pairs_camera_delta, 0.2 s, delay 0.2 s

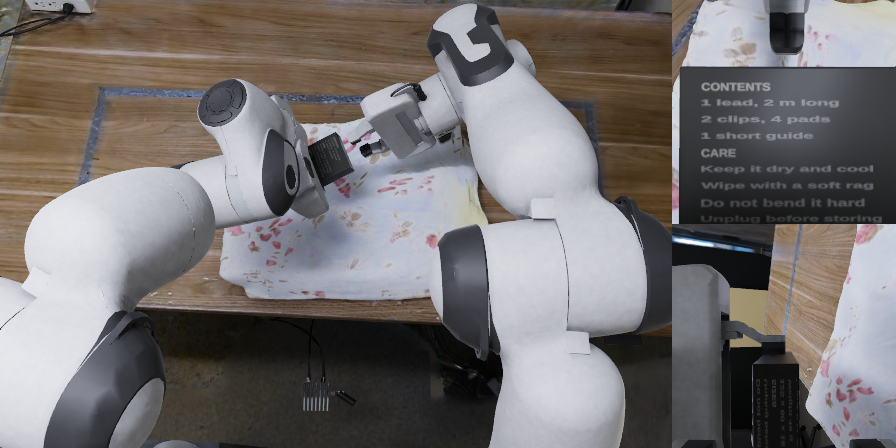R 41 -132 996, -88 42 23, 35 21 91, 51. L -44 -93 1009, 35 20 92, 34 88 -33, 69. Camera 1115, 1 -35 -93

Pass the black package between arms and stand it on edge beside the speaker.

R: position x=-29 y=+13 z=+6 rotation rx=+0.0 ry=-0.1 rz=-0.1 grip=+1 | L: grip=-5
